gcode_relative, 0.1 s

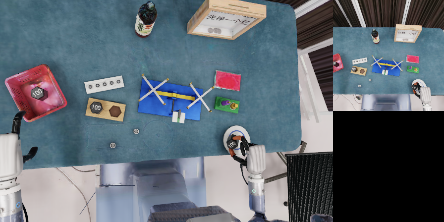R 254 -234 75, 44 63 -65, 86 -9 49, 39, tips -14 93 126, -27 132 140, -29 76 89, -43 78 74, -58 79 61. L 330 454 198, 48 -39 -79, 87 10 48, 104, tips 11 65 141, 23 160 143, 23 80 76, 40 82 68, 57 81 60. Camera 350 246 894, 5 -25 -97, -3 -97 25

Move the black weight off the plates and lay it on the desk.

T1 G91 G1 X-0.7 Y5.0 Z-0.9 A-3.2 B-1.3 C2.0 S0.0
